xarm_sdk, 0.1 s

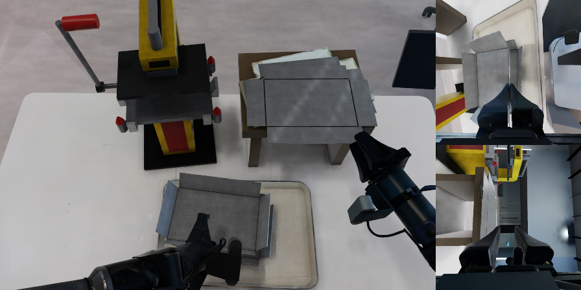R 339 -229 276, 88 48 0, 0 -1 100, 28. L 176 42 122, 37 -29 -88, -90 10 -41, 2. Camera -3 2 878, 49 4 -87, 3 -100 -3
right.set_servo_cartesian([339.1, -229.0, 275.9, 90.0, -0.5, 118.8])
right.set_gripper_position(236)
left.set_servo_cartesian([176.3, 41.8, 121.7, -154.9, -12.6, -102.5])
left.set_gripper_position(17)

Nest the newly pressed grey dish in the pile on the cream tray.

right.set_servo_cartesian([339.1, -228.8, 275.9, 90.0, -0.5, 119.0])
right.set_gripper_position(237)
left.set_servo_cartesian([178.2, 36.0, 103.5, -153.7, -13.3, -103.6])
left.set_gripper_position(0)
